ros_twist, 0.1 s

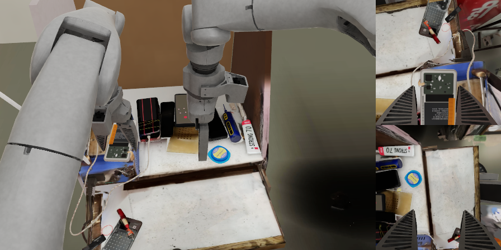R 495 1 251, 0 3 -100, -100 0 0, 94. L 563 231 169, -1 0 -100, 10 100 0, 83. Camera -64 49 906, 69 -2 -73, -5 -100 -2

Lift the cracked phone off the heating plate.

right_twist: {linear: {x: 0.000, y: 0.000, z: 0.000}, angular: {x: 0.00, y: 0.00, z: 0.00}}
right_gripper: {position: 0.095}
left_twist: {linear: {x: 0.006, y: 0.003, z: 0.002}, angular: {x: 0.02, y: 0.00, z: 0.03}}
left_gripper: {position: 0.079}
